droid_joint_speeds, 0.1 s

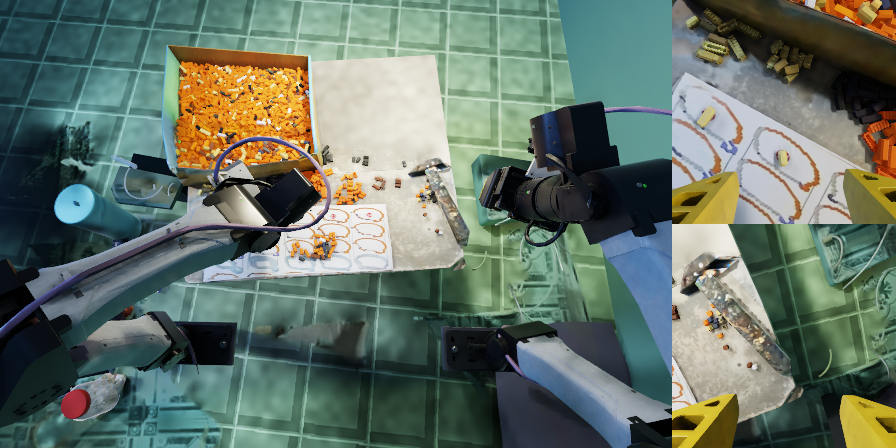R joints 12 70 65 -68 8 30, 246 -278 187, 31 -7 -95, -32 -95 -4, 52. L joints -47 90 56 -49 -30 -80, 253 163 85, 44 28 -86, 57 -82 2, 55. Camera 60 -4 725, 25 2 -97, 2 -100 -1

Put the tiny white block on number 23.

[0.32, 0.14, -0.30, 0.18, 0.07, 0.59, 0.51, 0.35, -0.48, -0.26, -0.02, 0.05, 0.42, 0.32]
